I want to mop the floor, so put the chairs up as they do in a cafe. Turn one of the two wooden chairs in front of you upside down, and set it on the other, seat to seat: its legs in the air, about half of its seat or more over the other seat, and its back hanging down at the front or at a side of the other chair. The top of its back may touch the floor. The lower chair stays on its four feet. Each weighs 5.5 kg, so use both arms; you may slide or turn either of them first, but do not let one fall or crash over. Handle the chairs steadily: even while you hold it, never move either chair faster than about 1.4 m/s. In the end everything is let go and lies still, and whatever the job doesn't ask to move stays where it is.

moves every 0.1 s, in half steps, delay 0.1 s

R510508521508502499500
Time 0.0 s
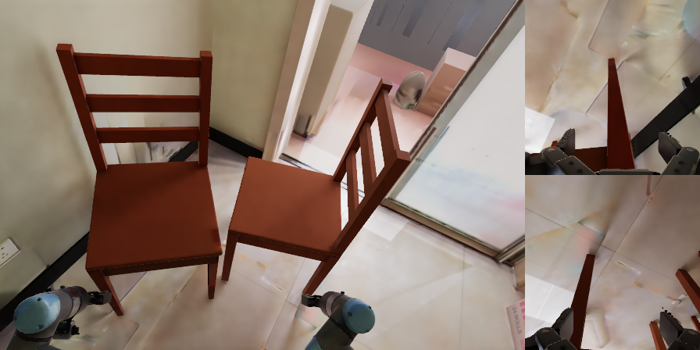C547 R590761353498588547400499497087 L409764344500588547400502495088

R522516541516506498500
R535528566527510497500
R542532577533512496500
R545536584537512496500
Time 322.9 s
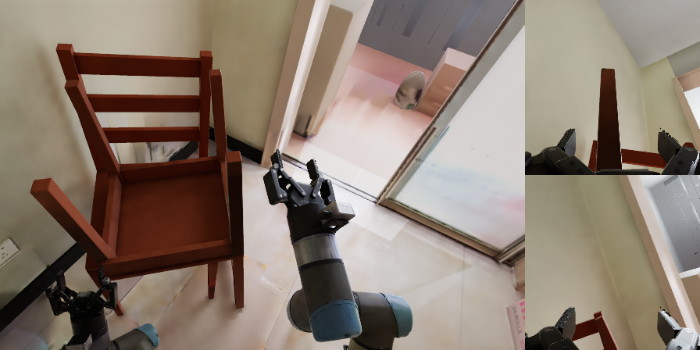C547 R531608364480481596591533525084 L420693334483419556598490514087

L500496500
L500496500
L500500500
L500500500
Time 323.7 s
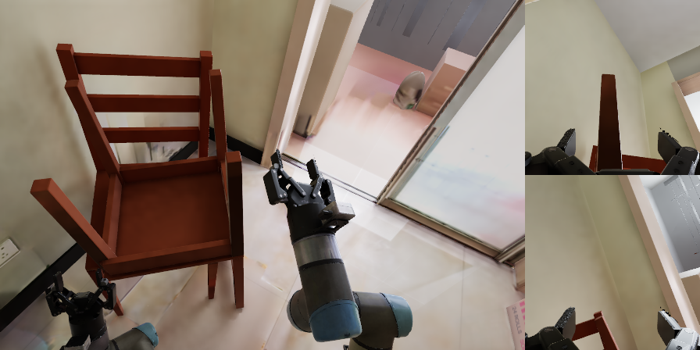C547 R531608364480481596591533525084 L420693334483419556598490514087

hold
hold
hold
hold
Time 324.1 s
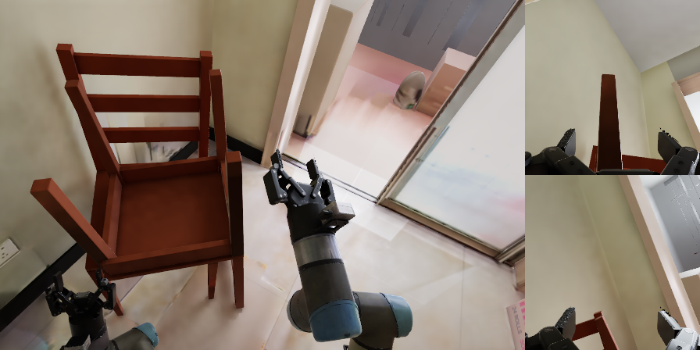C547 R531608364480481596591533525084 L420693334483419556598490514087

hold
hold
hold
hold
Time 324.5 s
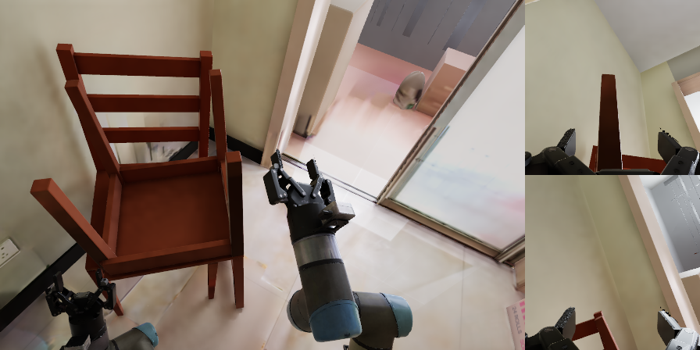C547 R531608364480481596591533525084 L420693334483419556598490514087

done
